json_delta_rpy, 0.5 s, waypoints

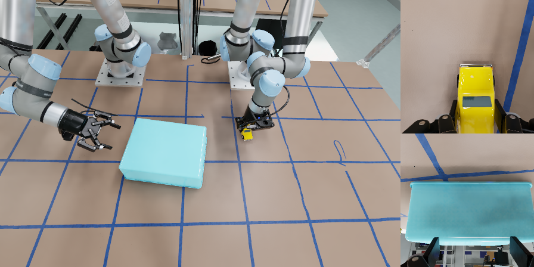R 498 -262 113, 12 83 -55, -99 14 -1, 88. L 394 284 22, 0 0 -100, 18 -98 0, 48. Camera 814 19 706, -50 6 -87, 2 100 6

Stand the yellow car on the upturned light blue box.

{"right": {"position": {"x": -0.1, "y": 0.0, "z": 0.0}}, "left": {"position": {"x": -1.1, "y": -0.4, "z": 22.0}, "rotation": {"roll": -0.3, "pitch": 0.4, "yaw": 0.0}, "grip": 0.09}}
